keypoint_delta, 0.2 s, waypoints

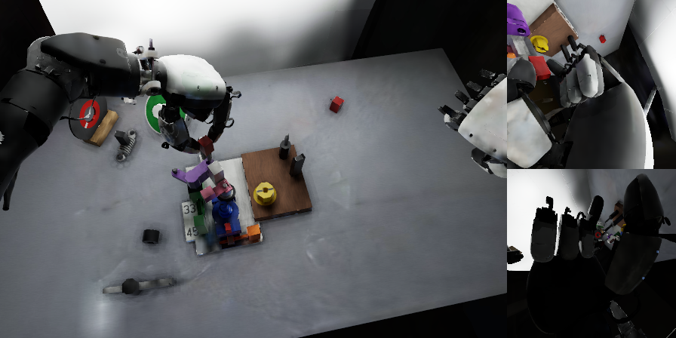R 321 421 251, -22 96 15, 63 26 -73, 34, tips 43 104 69, 46 44 74, 27 74 4, 40 74 -9, 51 73 -27. L -84 478 274, 40 63 -66, 79 12 60, 17, tips 36 -94 68, 35 -50 69, 12 -75 5, 24 -77 -10, 38 -77 -26. Camera 640, 0 90 43, 100 0 0

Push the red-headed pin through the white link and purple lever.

R500500500496498504504502496t500500500i500500500 L494507499491498492518502511t500500500
